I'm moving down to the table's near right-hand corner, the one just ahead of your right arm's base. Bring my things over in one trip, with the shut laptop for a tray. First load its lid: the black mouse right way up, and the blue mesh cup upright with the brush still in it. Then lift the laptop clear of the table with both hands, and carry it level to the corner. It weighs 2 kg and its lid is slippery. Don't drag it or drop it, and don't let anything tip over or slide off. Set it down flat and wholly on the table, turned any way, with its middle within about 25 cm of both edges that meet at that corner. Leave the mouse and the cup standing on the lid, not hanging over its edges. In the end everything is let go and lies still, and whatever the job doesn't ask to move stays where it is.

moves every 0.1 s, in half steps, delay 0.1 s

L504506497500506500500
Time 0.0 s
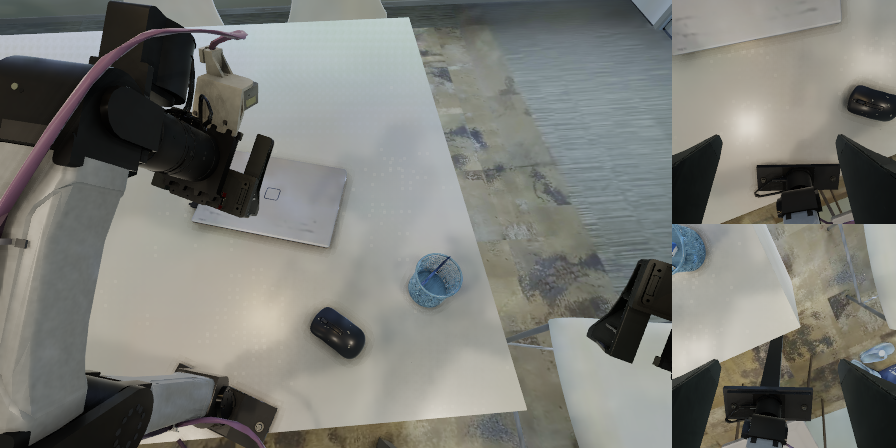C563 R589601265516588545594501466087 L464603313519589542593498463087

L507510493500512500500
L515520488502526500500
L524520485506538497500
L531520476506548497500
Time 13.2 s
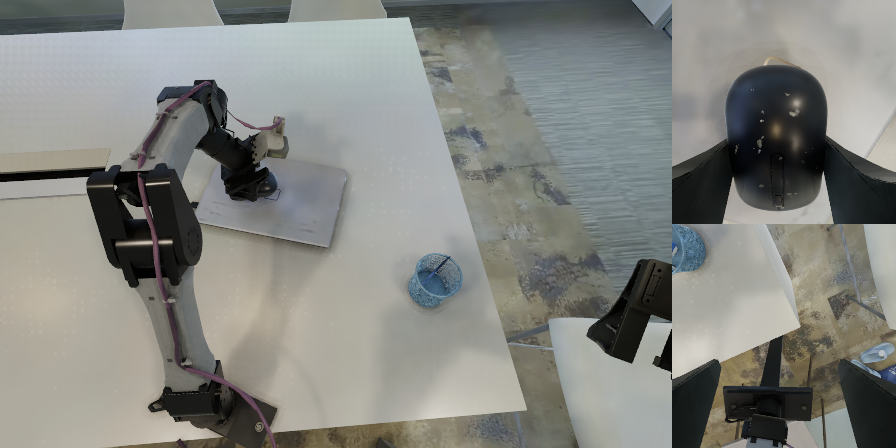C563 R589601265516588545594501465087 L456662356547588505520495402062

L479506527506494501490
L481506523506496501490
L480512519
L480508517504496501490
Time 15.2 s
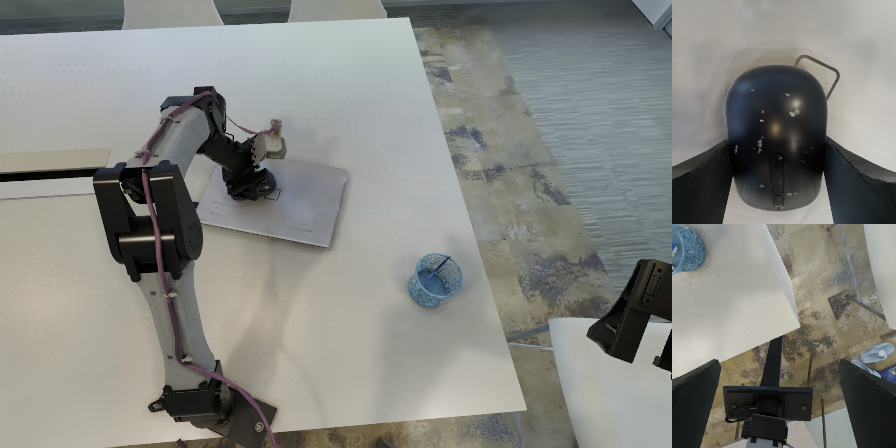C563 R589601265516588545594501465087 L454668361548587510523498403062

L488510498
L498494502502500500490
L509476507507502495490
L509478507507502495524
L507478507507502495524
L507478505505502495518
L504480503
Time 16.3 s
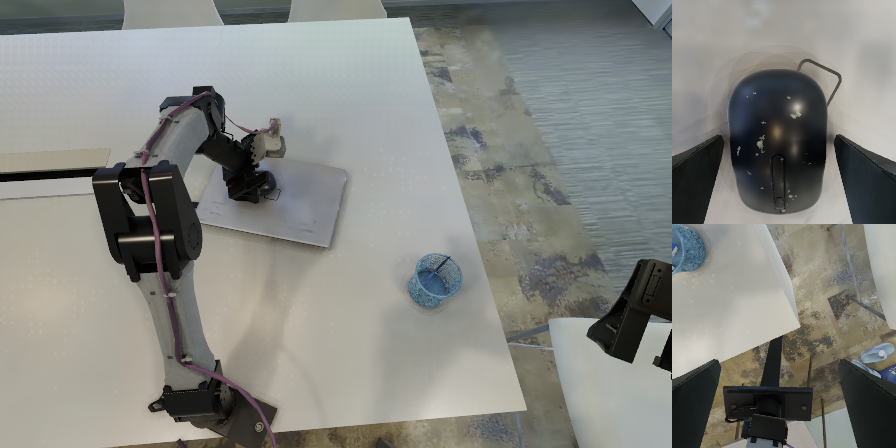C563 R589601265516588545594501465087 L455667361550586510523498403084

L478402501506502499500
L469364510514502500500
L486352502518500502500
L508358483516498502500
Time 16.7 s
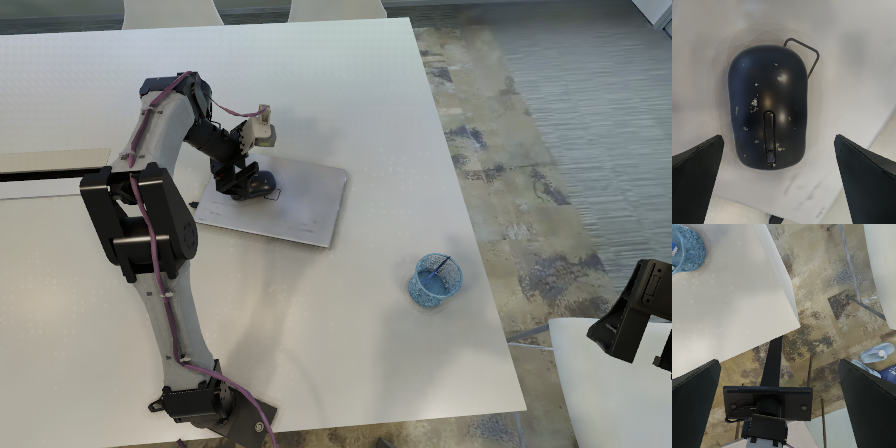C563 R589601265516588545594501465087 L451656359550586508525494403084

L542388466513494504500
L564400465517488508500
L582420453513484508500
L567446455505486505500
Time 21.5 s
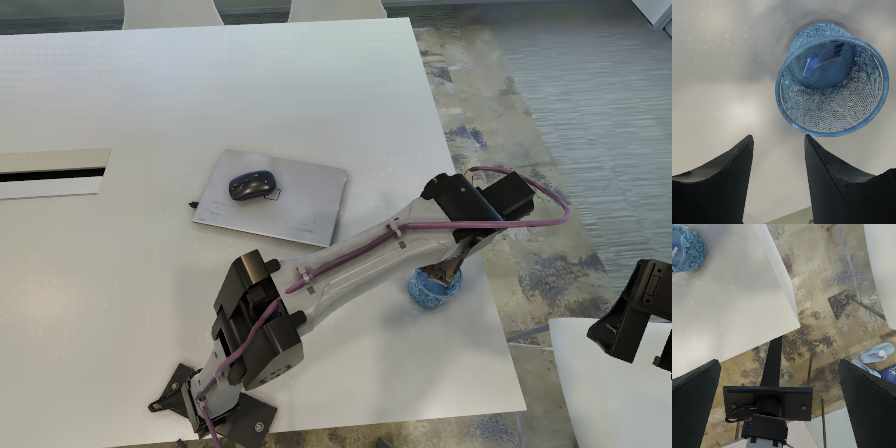C563 R589601265516588545594501465087 L540644303511595528585506448038

L500492502506500503500
L500492502508500503500
L500490502508500503500
L498488502508500501500
L498488502508500501500
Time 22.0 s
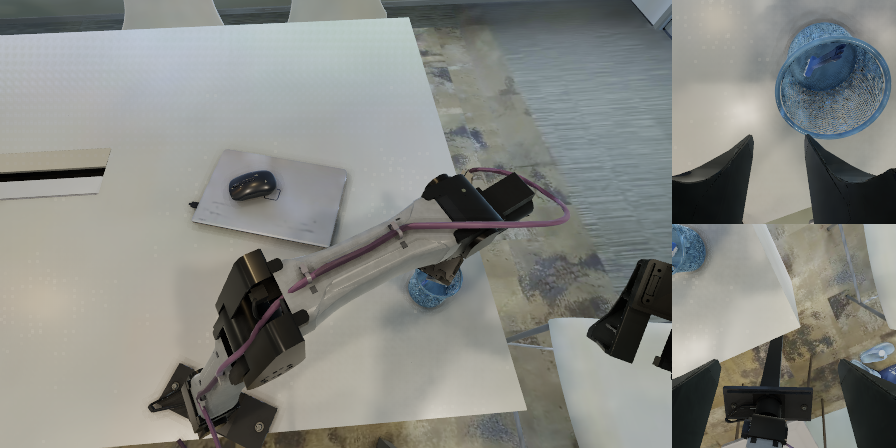C563 R589601265516588545594501465087 L540644303510595528585506448038

L498488502508500501500
L498486500508500501500
L498486500508500501500
L498484502508500501500
L500484502508500501500
L500484502508500501500
L500484502508500501500
L500484502508500501500
L500484502508500501500
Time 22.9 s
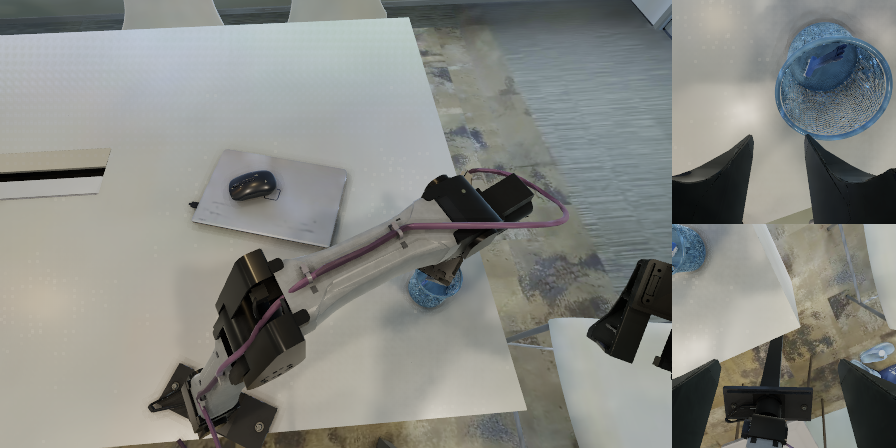C563 R589601265516588545594501465087 L540645303510595528585507448038

L500484500508500501500
L502484500
L502486500
L502486500
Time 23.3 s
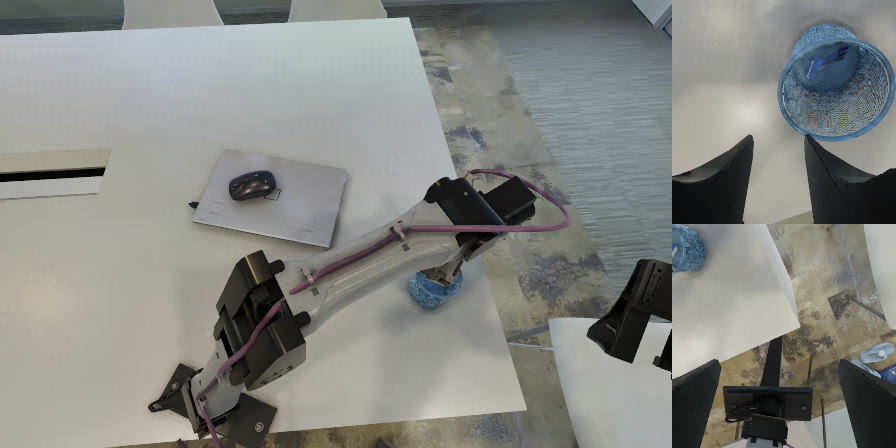C563 R589601265516588545594501465087 L540645303508595530585509448038

L502486500
L502486500
L502486500
L502486500
L506500503
L511516509
L514536514
L508552515
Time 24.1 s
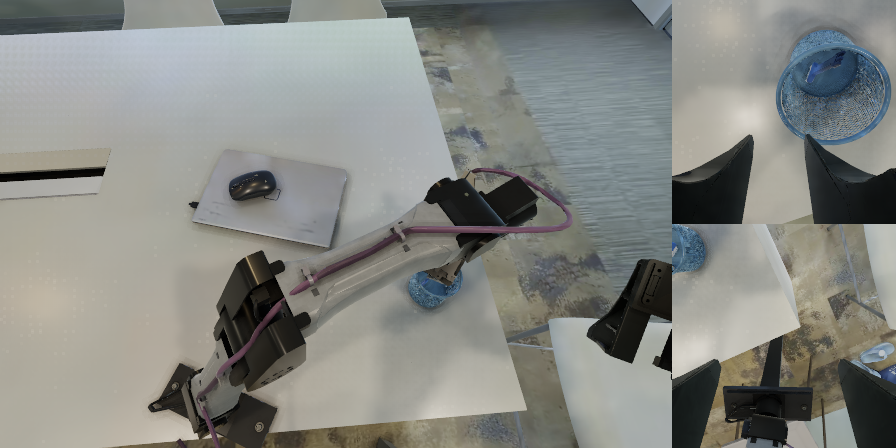C563 R589601265516588545594501465087 L542644304510594532585508448038

L497566510495500507500
L491558507495500509500
L491558507495502509500
L491556507495502509500
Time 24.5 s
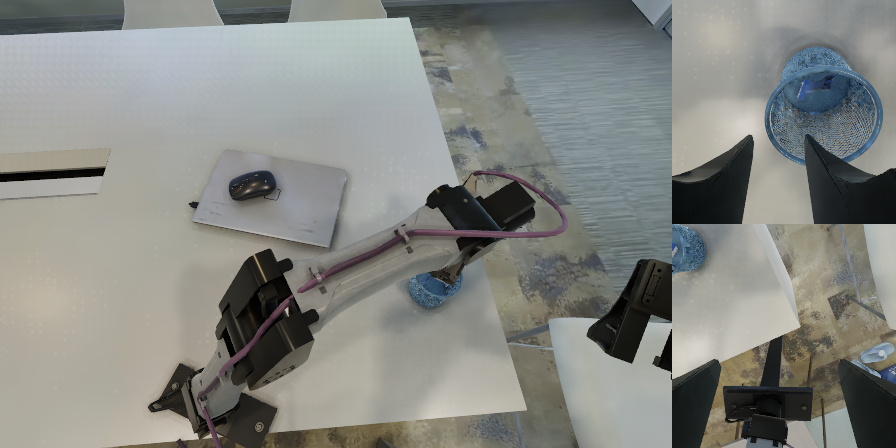C563 R589601265516588545594501465087 L544649305513593534585507448038

L489556510495502509500
L487556508493502509500
L487554510493502509500
L487552510495500509500
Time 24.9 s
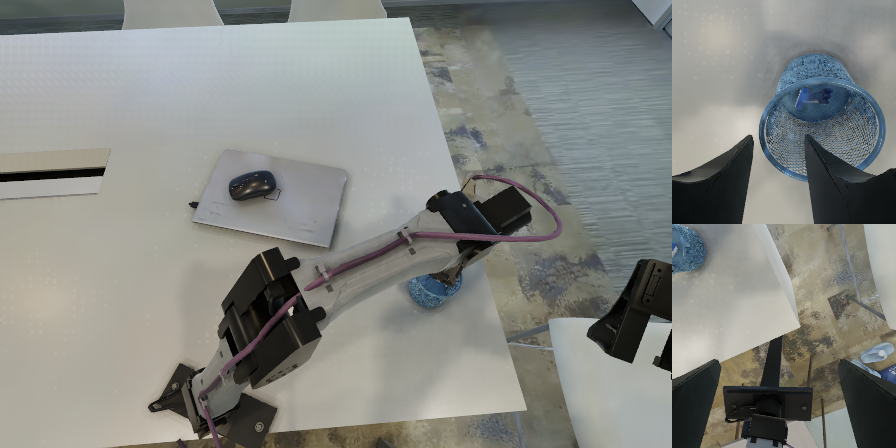C563 R589601265516588545594501465087 L545652306513593534585507448038

L485552512495500509500
L483550510493500509500
L481544511493500509462
L481538509495500509462
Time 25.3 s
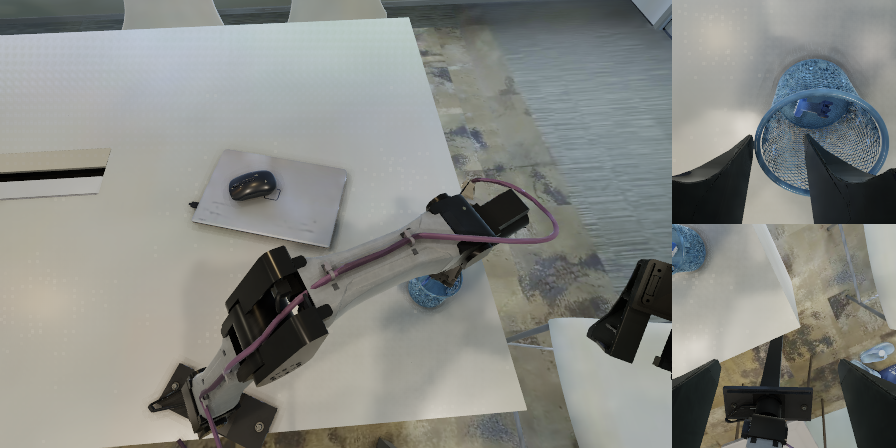C563 R589601265516588545594501465087 L545655306512593534585507448028

L483536506495502507483
L482536504495502509491
L482536504495502509491
L480536505495500509491
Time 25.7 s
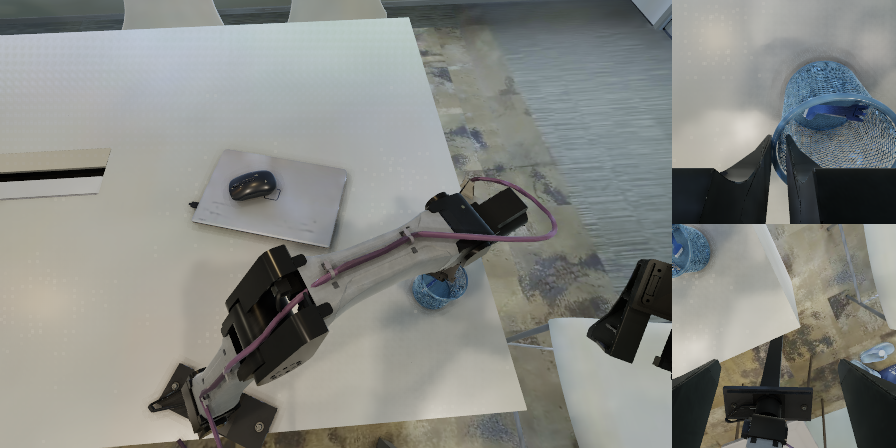C563 R589601265516588545594501465087 L546655307513593533585507448010

L480536505495500509491
L480536505495500509491
L480536505495500509491
L480536505495500509491
L480536505495500509491
L480536505495500509491
L480536505495500509491
L480536505495500509491
L482518504495500509491
L484498504495500509491
L489454506495500509491
L497420510497500504491
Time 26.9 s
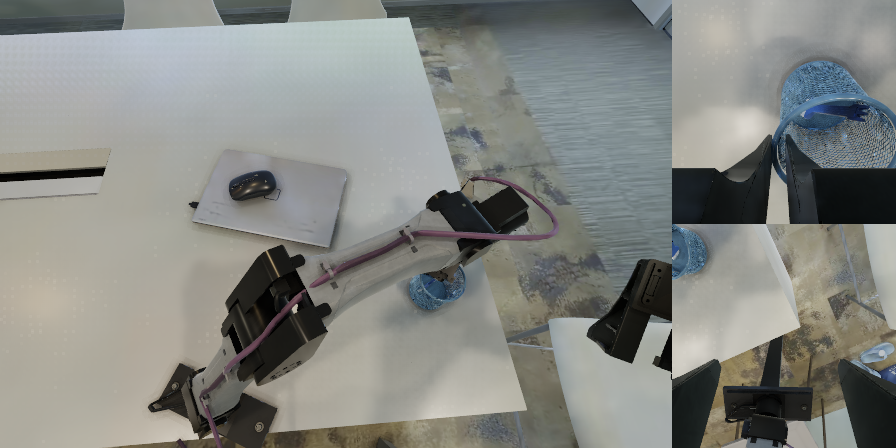C563 R589601265516588545594501465087 L544652306510594532585508448009

L483410537
L457416558
L432454568
L424478569
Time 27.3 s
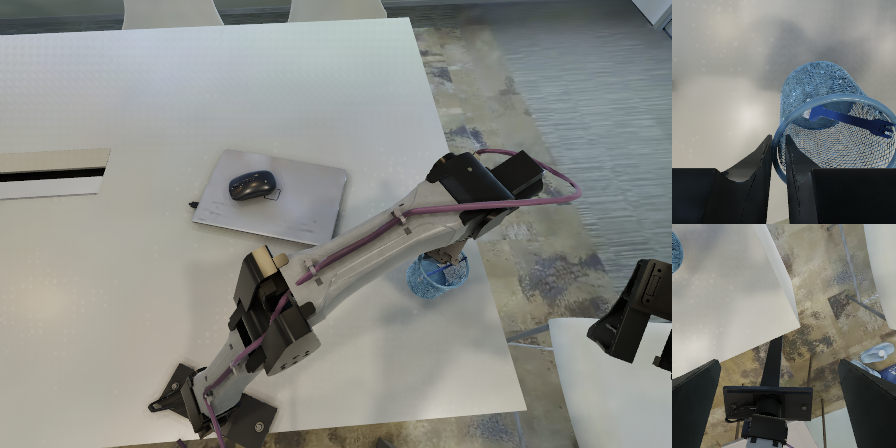C563 R589601265516588545594501465087 L540638310508594532586509449009

L425486559499506496492
L444486534499508496492
L442484532499508496492
L436488535499508496492
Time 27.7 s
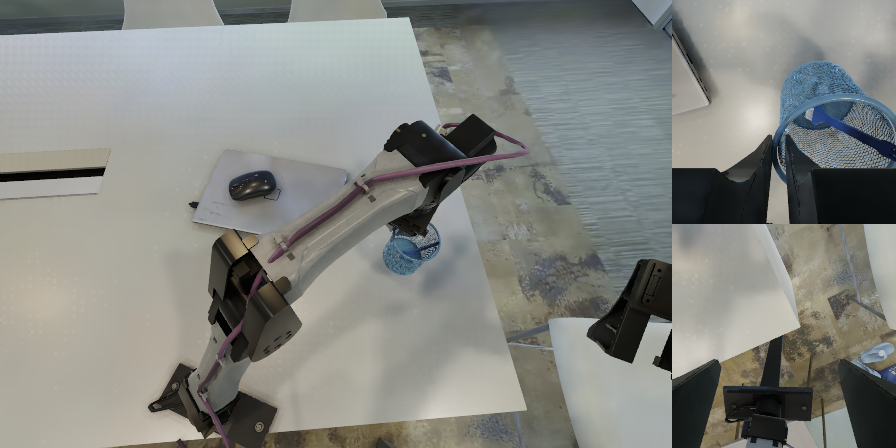C563 R589601265516588545594501465087 L530638320508594532586510450009

L423492545499506496492
L436490535499506496492
L438488535499506496492
L438490535499508494492
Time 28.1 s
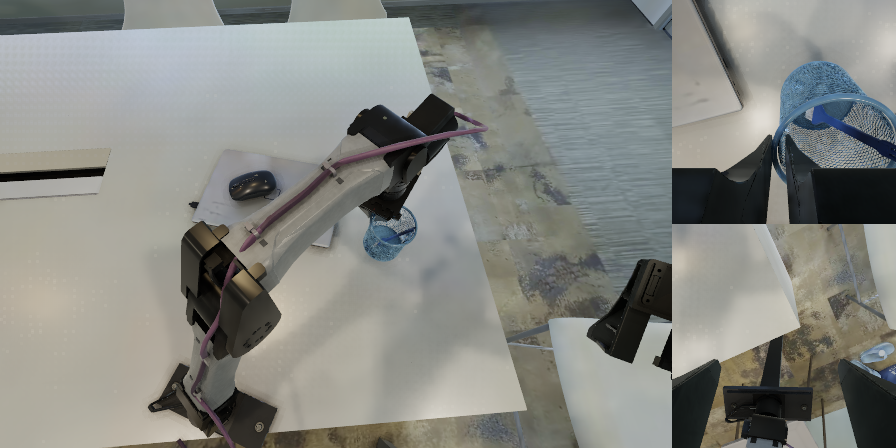C563 R589601265516588545594501465087 L519637327508594533586510451009

L427492544499506494492
L440490532499506496492
L442490532499508496492
L440490534501508494492
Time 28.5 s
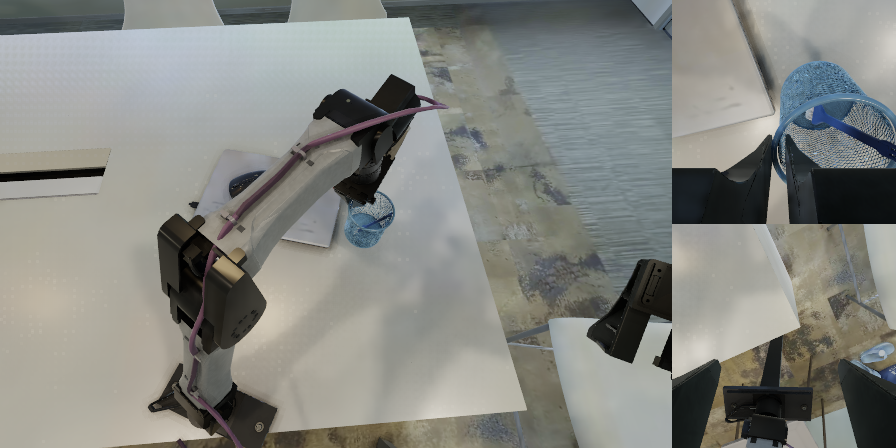C563 R589601265516588545594501465087 L510637334508594532587510451009

L427492542501508494492
L440490532501506494492
L441490530501508494492
L442490534501510494492
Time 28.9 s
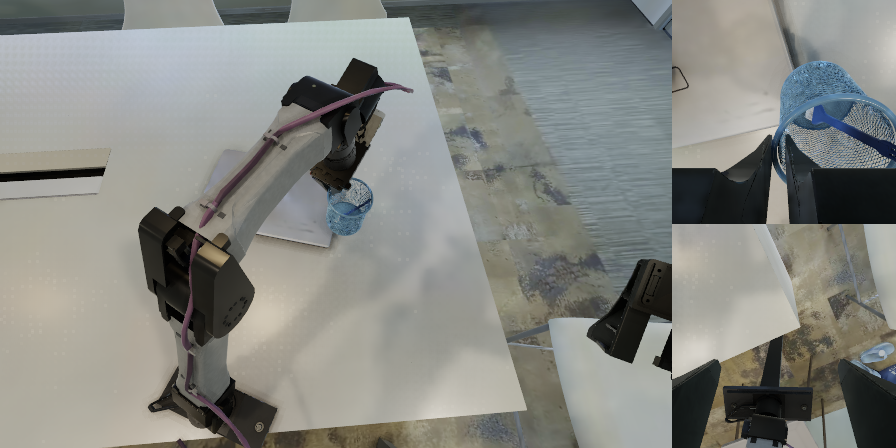C563 R589601265516588545594501465087 L500637341508594533587509451009

L431490542501508494492
L444490536501506494492
L449490539503508494492
L448492545503508494492
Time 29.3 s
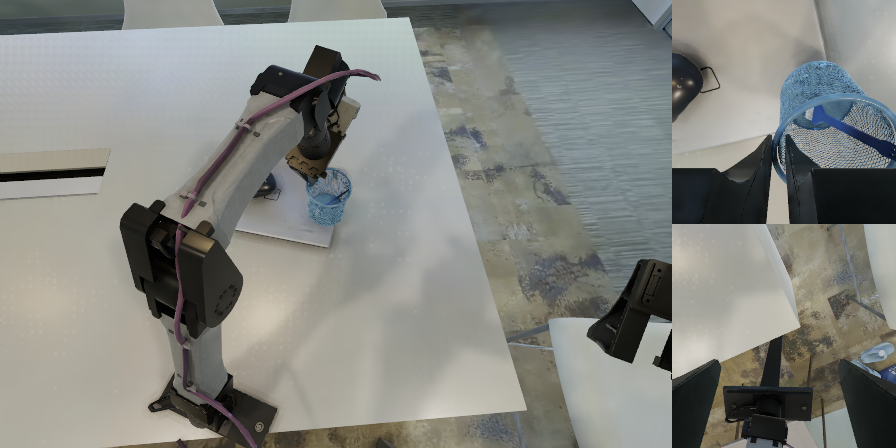C563 R589601265516588545594501465087 L490637346509594533587509451009

L435498553501508494492
L447506543499506494492
L453528539497508496492
L458540536495510495492
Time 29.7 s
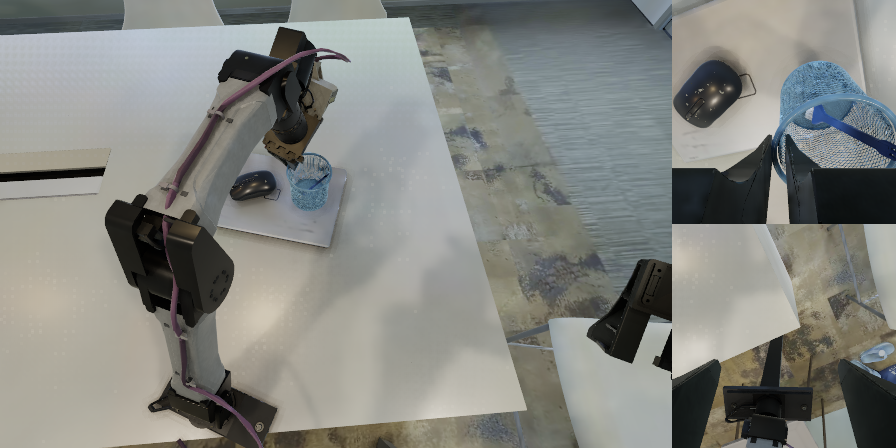C563 R589601265516588545594501465087 L480635353510593535587509452009

L455544540497508494492
L464538531497506494492
L479540521497506496492
L489546512497508494492
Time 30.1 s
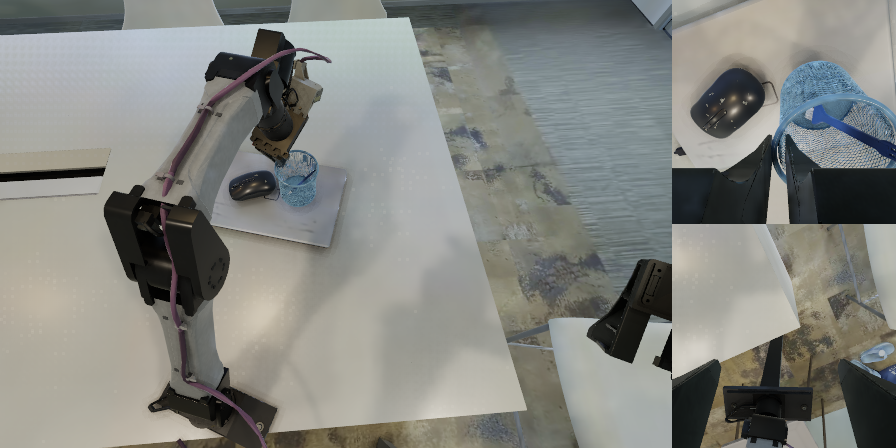C563 R589601265516588545594501465087 L474639359511593535587509451009

L491552505493506495492
L487554496490504497492
L490546499494504497492
L492548499494504497492
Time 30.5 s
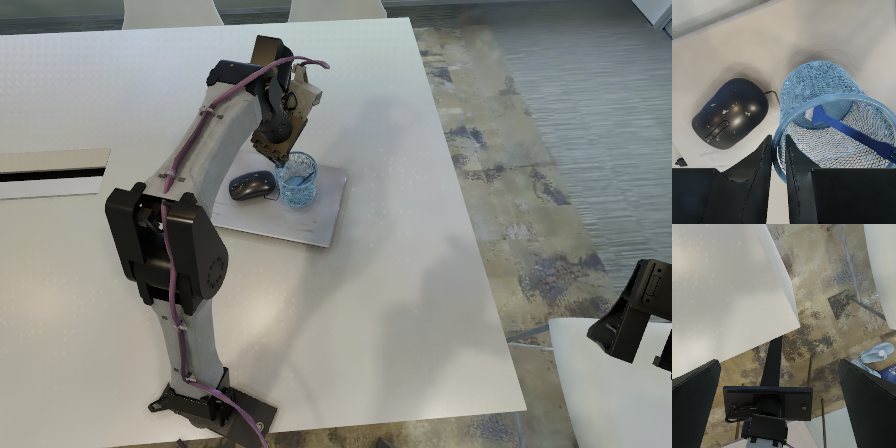C563 R589601265516588545594501465087 L473642360512593536586509450009

L492538497494504497492
L492534497494502497492
L492536497493502495492
L492540497493502495492
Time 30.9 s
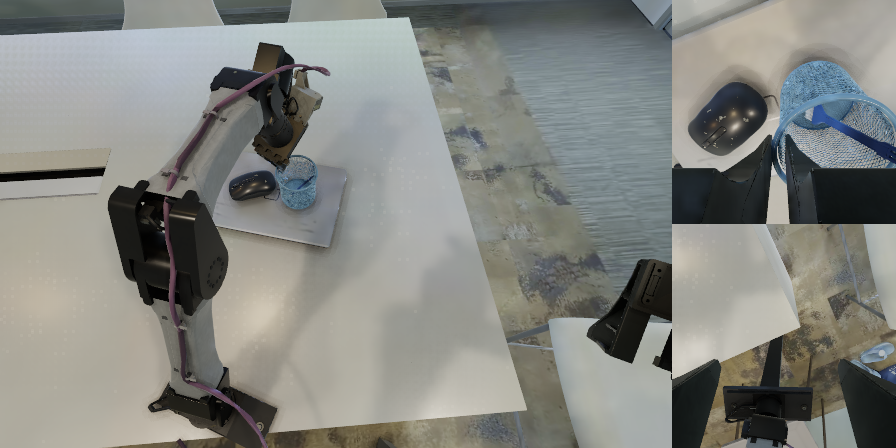C563 R589601265516588545594501465087 L473645360512593536586509449009

L491540495494502497492
L491532495494502497492
L493526495494502497492
L494522497496502497492
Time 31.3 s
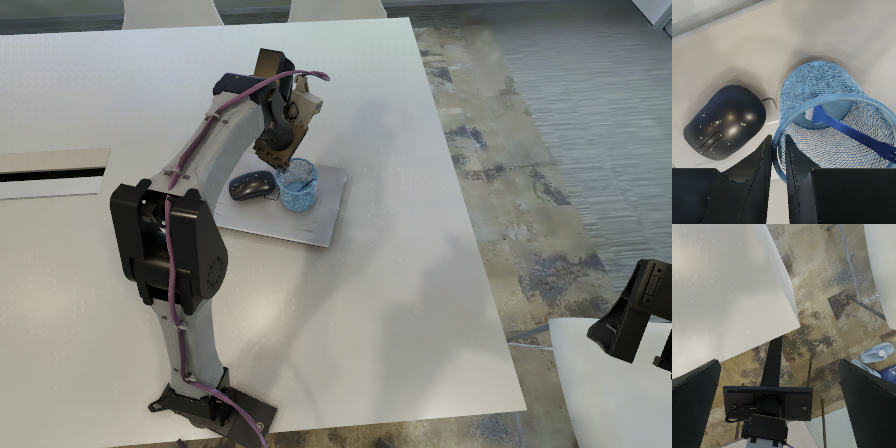C563 R589601265516588545594501465087 L473648360512593535586508449009

L492522497496502497492
L494522497496502497492
L493522495496502497492
L493522495496502497492
L491522495496502497492
L491522495496502497492
L493524495496502497492
L493522495496502497492
L491522495496502497492
L490512497497502496492
L488498502502502498492
L488498502502502498528
L488500502502502498528
L488500502502502498520
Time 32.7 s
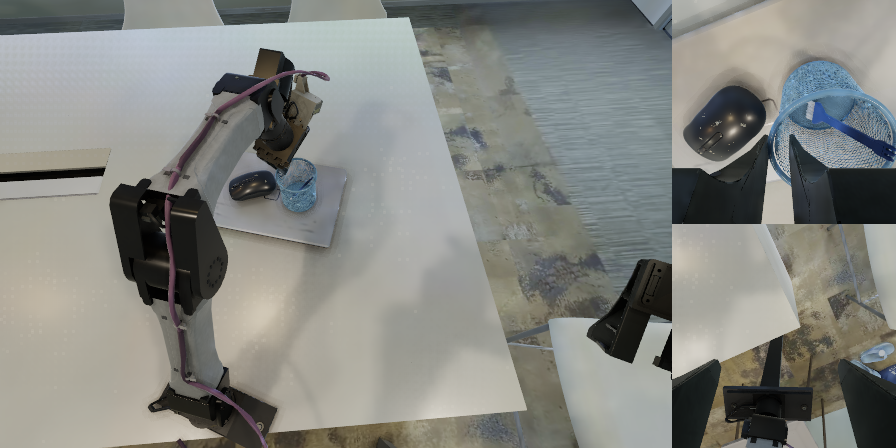C563 R589601265516588545594501465087 L473648360512593535586508449025

L488500502
L488500502
L488500502
L488482498
L487464494
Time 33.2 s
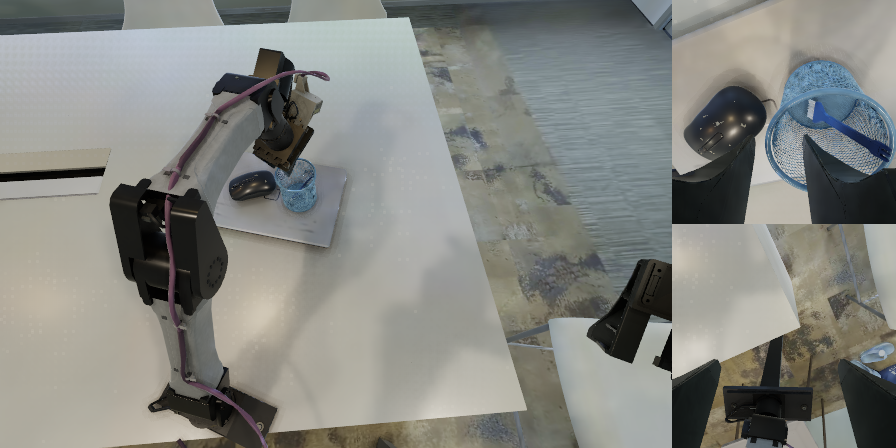C563 R589601265516588545594501465087 L473648361512593535586508449036

L488436489
L493406495507502495500
L496400499509502495500
R490508513501500504460 L478406501509498491500
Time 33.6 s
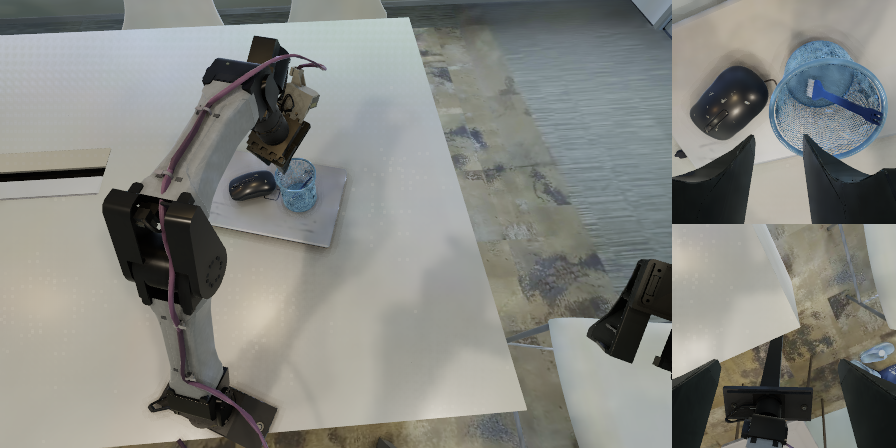C563 R589601265516588545594501465087 L471640358511594533586508449036

R479516527501500508460 L462414501506496487500
R481518525501502510467 L464442503502496488500
R469530539500502516488 L467482510500494482500
R457538552501502520494 L474518514493492477500
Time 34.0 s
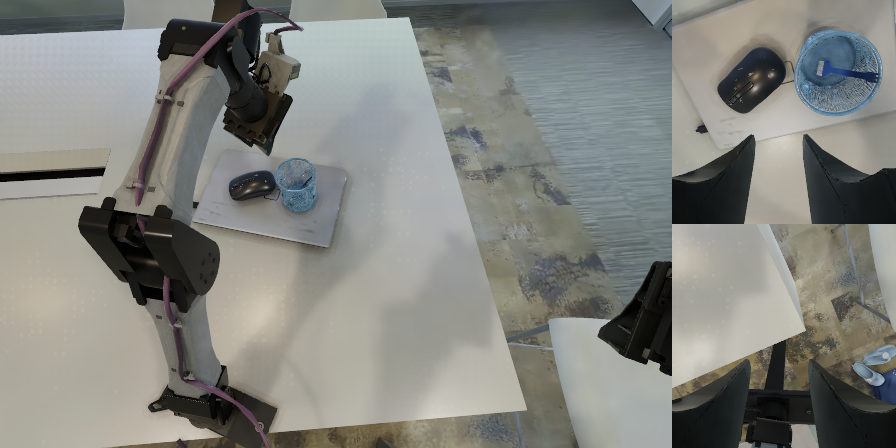C563 R587602268514588546594503465040 L466625357513592537588506453036

R448544562500502526500 L469534512488488473500
R444546562500504528500 L469542512488486471500
R442544564500504530500 L473544512488486469500
R438544565500504530500 L477548507485486466500
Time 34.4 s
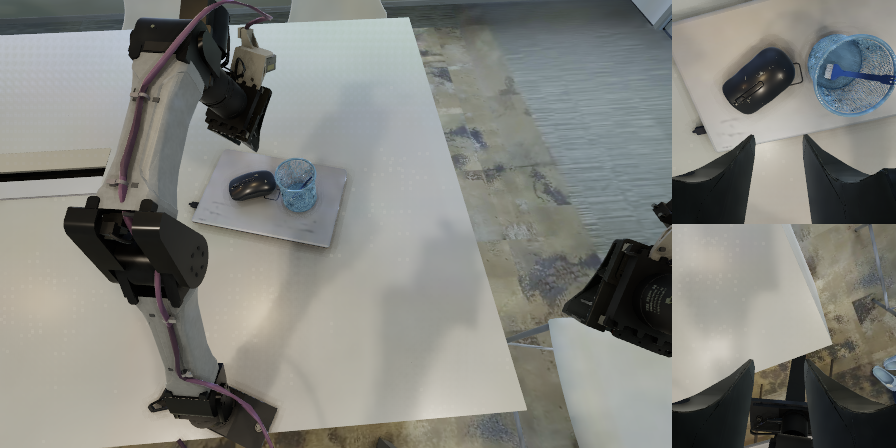C563 R581608277506588547593512466037 L459626359520590538591497459036

R452534547499504524500 L489544506486490472500
R450536545499504524500 L489546506486488472500
R447536554500504526500 L487548506486488470500
R440544563500502528500 L479550507486484468500
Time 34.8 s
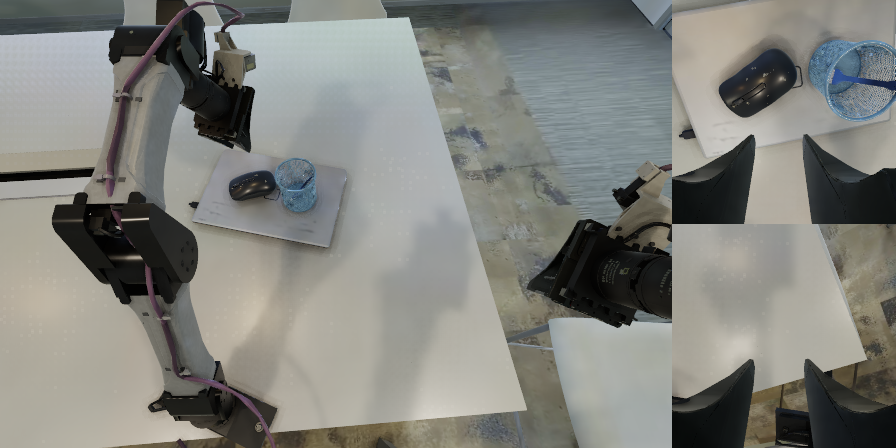C563 R574613286498587549591522465037 L455629360528589537593485466036

R452540545497502525500 L482546504486488474500
R449538541497502525500 L484546504486488472500
R446536550500502526500 L485544506486488470500
R438544561498502529500 L477548507485484466500
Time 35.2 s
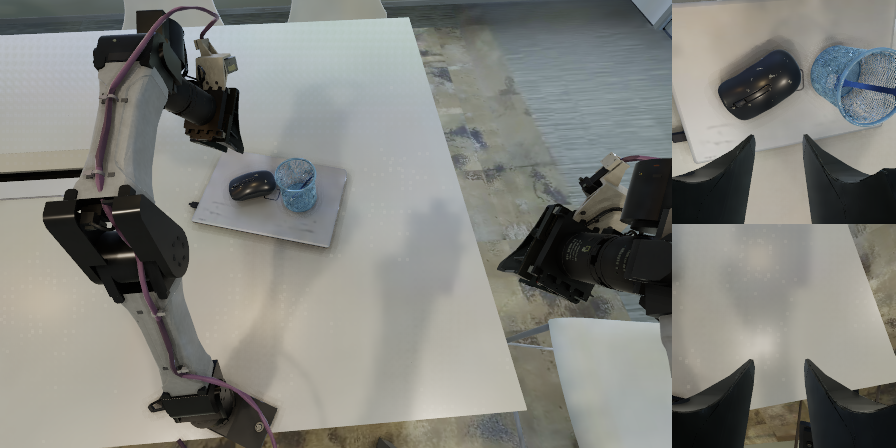C563 R568618295490586550588531465037 L450632361534587537593475474036

R449540541495502525500 L483544506488486471500
R449540541495502525500 L485540506488488471500
R446536548498502527500 L486540504488488469500
R437544559498500529500 L479544507487484465500
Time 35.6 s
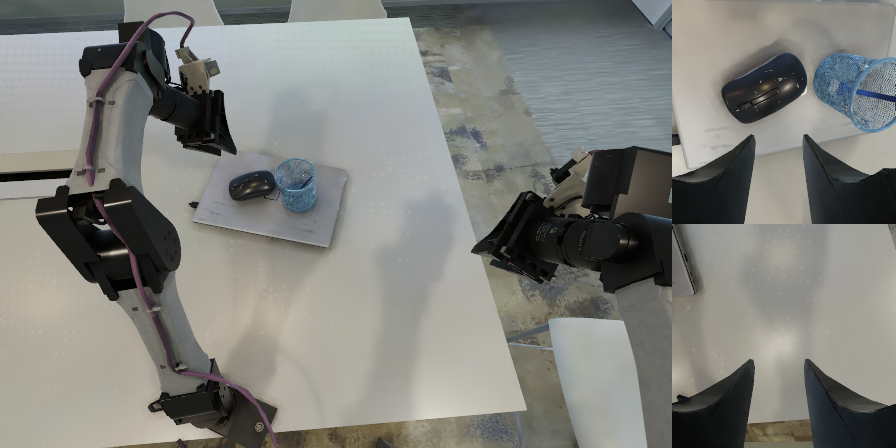C563 R561623304482584551585540465037 L446635362540584537591464482036

R449540539495500525500 L481538507488486471500
R449538537495500525500 L482538504488488471500
R446536546498500527500 L483540506490488469500
R435544557498500529500 L477540509489484465500
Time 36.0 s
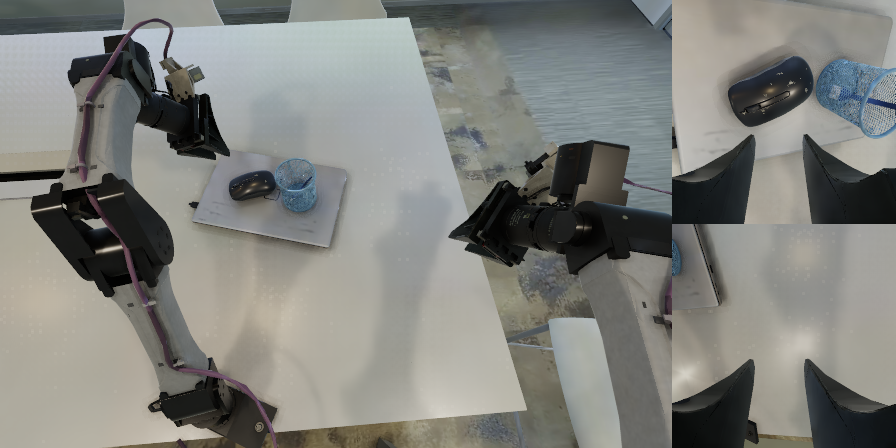C563 R554628312474581553580549465037 L442639363546581537588454490036

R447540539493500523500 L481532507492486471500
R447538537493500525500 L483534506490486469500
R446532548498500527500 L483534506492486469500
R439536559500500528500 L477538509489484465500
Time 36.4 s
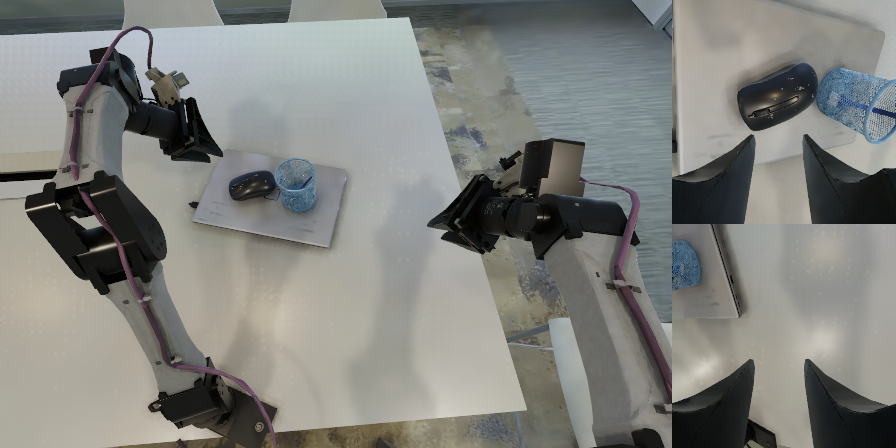C563 R547634320466578553574557465037 L437642364551576539583445499036

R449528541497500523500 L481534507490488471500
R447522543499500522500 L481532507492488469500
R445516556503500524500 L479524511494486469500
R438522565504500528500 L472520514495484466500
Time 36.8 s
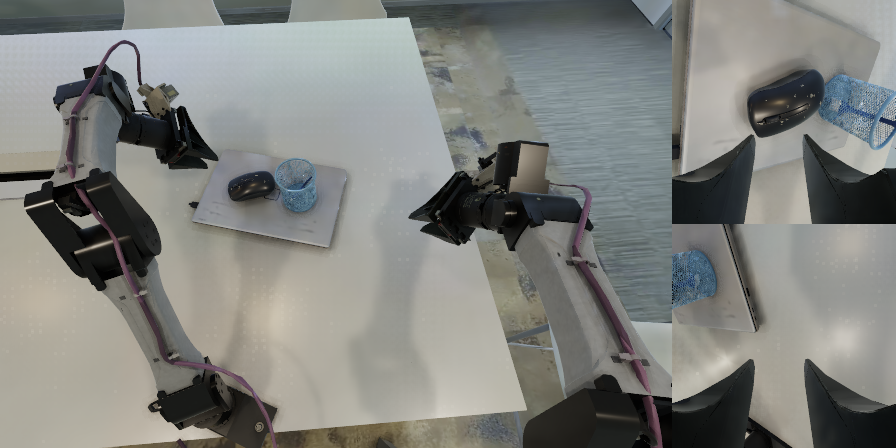C563 R541641328459574553568564464037 L433647365557572539576436508036

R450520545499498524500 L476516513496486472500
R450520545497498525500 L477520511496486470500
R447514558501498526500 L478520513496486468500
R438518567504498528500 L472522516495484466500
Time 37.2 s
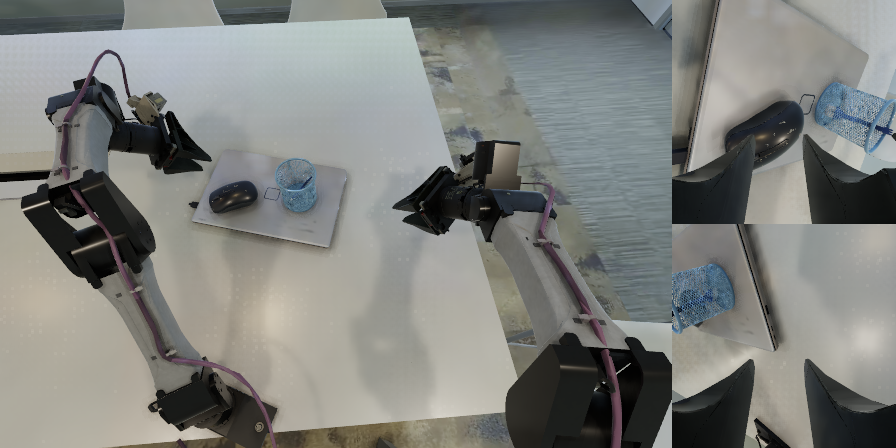C563 R534646336452569554561570464037 L429650366561567542568428516036

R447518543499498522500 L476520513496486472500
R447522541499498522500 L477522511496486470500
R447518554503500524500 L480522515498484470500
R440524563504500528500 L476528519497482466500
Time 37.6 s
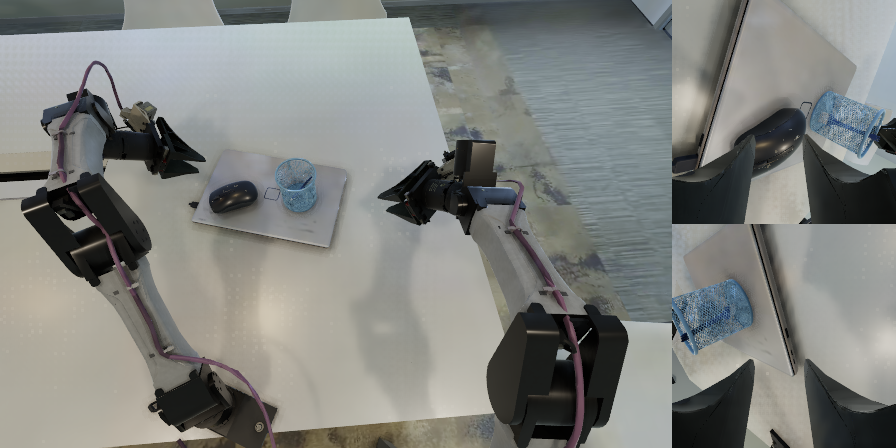C563 R527651345446563555554577465037 L424653368564562545559422523036

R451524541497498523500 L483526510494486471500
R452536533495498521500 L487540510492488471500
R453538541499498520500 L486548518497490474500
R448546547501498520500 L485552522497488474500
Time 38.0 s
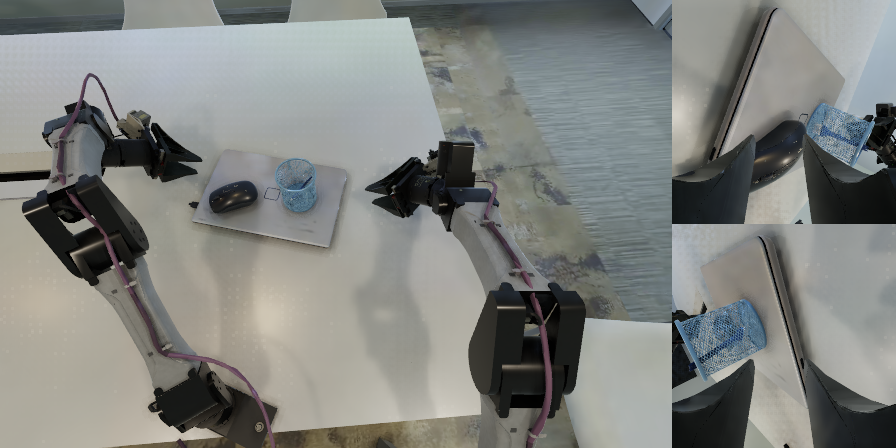C563 R521657353440557557546582465037 L421657370566557549550418528036

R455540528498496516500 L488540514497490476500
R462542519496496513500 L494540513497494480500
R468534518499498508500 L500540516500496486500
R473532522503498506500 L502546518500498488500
